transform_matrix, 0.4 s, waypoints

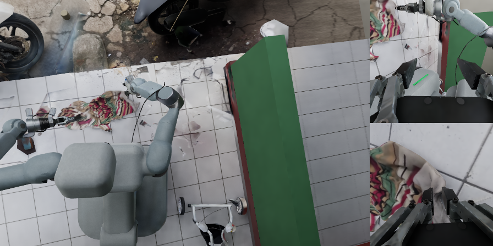R 426 5 37, -4 36 -93, 50 -80 -33, 16. L 222 235 380, 19 -89 -41, 8 -40 91, 71. Camera 145 -197 1683, 4 -14 -99, -1 -99 14
right matrix: 0.863 0.502 -0.045 0.426 0.484 -0.799 0.357 0.005 0.144 -0.330 -0.933 0.037; gripper: 0.016
left matrix: 0.979 0.077 0.186 0.222 0.202 -0.398 -0.895 0.235 0.005 0.914 -0.405 0.380; gripper: 0.071

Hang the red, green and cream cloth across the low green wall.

right matrix: 0.739 0.673 -0.022 0.419 0.630 -0.680 0.374 -0.042 0.237 -0.291 -0.927 0.063; gripper: 0.000
left matrix: 0.979 0.078 0.187 0.222 0.203 -0.396 -0.895 0.235 0.004 0.915 -0.404 0.380
